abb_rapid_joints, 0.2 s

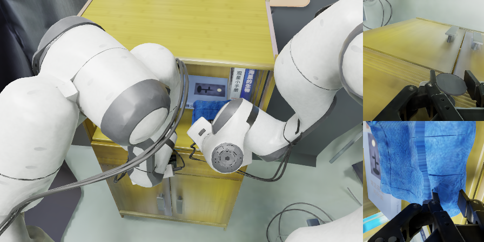R joints -11 17 40 -145 -136 148 56, 456 -60 216, 70 10 -71, -70 -10 -71, 30. L joints -55 38 21 -135 -118 157 64, 398 84 64, 16 -31 -94, -16 93 -34, 42. Camera -127 -38 960, 65 8 -75, 13 -99 0
T_ROB_R: MoveAbsJ [-10.8,16.7,39.6,-144.8,-136.4,148.2,55.8], vmax, fine, tool0;
T_ROB_R: g_MoveTo 29.9;
T_ROB_L: MoveAbsJ [-55.4,37.6,21.0,-134.7,-117.9,156.8,63.5], vmax, fine, tool0;
T_ROB_L: g_MoveTo 41.9;

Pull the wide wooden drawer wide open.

T_ROB_R: MoveAbsJ [-10.8,16.7,39.6,-144.8,-136.4,148.3,55.8], vmax, fine, tool0;
T_ROB_R: g_MoveTo 0.0;
T_ROB_L: MoveAbsJ [-56.1,36.1,21.2,-136.6,-119.2,156.4,65.2], vmax, fine, tool0;
T_ROB_L: g_MoveTo 1.7;
